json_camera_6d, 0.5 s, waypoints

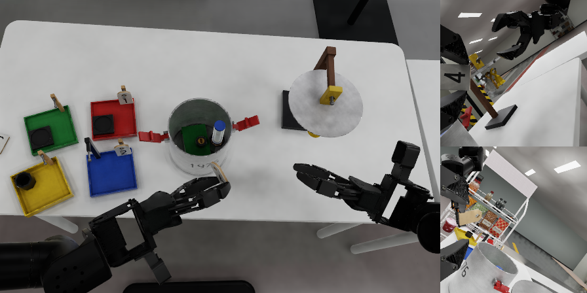R 164 53 774, -94 -33 0, 8 -22 97, 51. L 2 78 783, 84 -37 41, -49 -15 86, 35. Camera 962, 8 -36 -93
{"right": {"position": [0.164, 0.053, 0.774], "rotation": [0.320, -0.917, -0.237, 0.076, -0.224, 0.972], "gripper": 0.051}, "left": {"position": [0.002, 0.078, 0.783], "rotation": [0.254, 0.918, 0.305, -0.488, -0.151, 0.860], "gripper": 0.035}}

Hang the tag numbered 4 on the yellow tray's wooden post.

{"right": {"position": [0.179, 0.047, 0.796], "rotation": [0.367, -0.848, -0.384, 0.383, -0.238, 0.892], "gripper": 0.052}, "left": {"position": [-0.088, 0.086, 0.810], "rotation": [0.296, 0.870, 0.395, -0.732, -0.058, 0.678], "gripper": 0.000}}
